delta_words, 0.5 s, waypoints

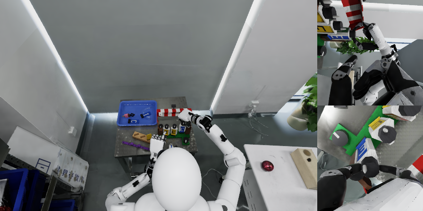R 166 951 605, -4 100 9, -64 -9 77, 28, tips -5 111 212, -5 156 204, -15 117 145, -33 120 143, -51 125 142. L 41 891 483, 79 -2 61, -5 -100 2, 49, tips 86 91 178, 89 168 183, 74 120 126, 90 121 117, 107 125 111. Camera 1117, 0 78 63, 100 0 0

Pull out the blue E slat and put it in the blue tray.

R right 2 up 69 near 3 tipaway 1 ccw 3 close 28t500500500i500500500 L right 0 tipaway 0 open 6t500501500i500499500
